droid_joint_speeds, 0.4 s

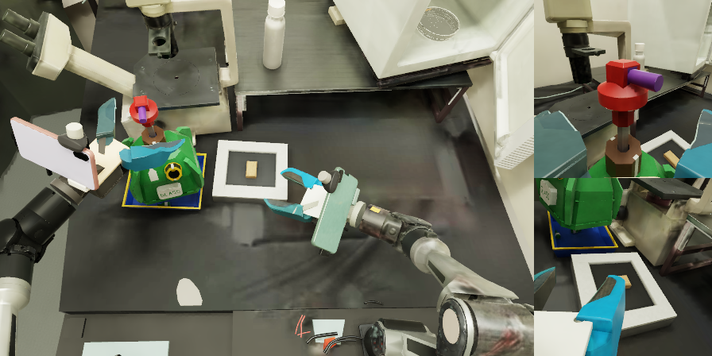R joints -9 82 -24 -79 -61 160, 333 -95 120, 61 73 -31, 79 -55 27, 56. L joints 17 72 -49 81 -53 69, 419 151 296, 78 -62 -4, -62 -78 0, 19. Camera -2 10 846, 45 -10 -89, -12 -99 5

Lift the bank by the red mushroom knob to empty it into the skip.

[-0.36, -0.03, 0.17, -0.06, 0.01, -0.27, 0.57, 0.00, 0.00, 0.00, 0.00, 0.00, 0.00, 0.91]
